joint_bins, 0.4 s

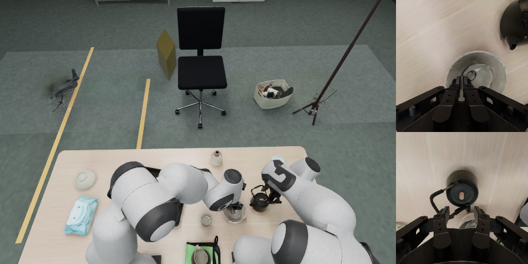R joints -13 -21 -15 -167 15 137 5, 283 -342 134, -1 31 -95, -100 -1 0, 45. L joints -30 16 -26 -141 3 156 -73, 251 -170 68, -7 -7 -100, -49 -86 9, 5. Camera -82 10 1206, 57 -3 -82, -4 -100 1

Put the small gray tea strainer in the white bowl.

128 128 128 128 128 128 128 135 126 128 130 129 126 126 130 52
